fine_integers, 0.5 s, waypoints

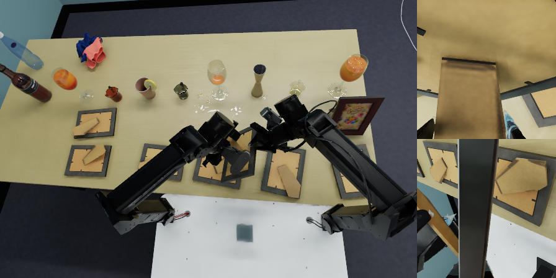R 222 -21 200, -11 73 -68, -26 -68 -69, 13. L 230 55 189, 27 -33 -91, -67 61 -42, 55. Camera -14 11 943, 33 14 -93, 5 -99 -13
22216,-2113,19981,-23173,2534,2588,1283,23009,5486,18919,-11832,27113,-6285,5509

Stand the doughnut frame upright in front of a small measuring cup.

22293,-2200,19822,-23232,2514,2500,0,23059,5547,18846,-11641,27146,-6137,6968
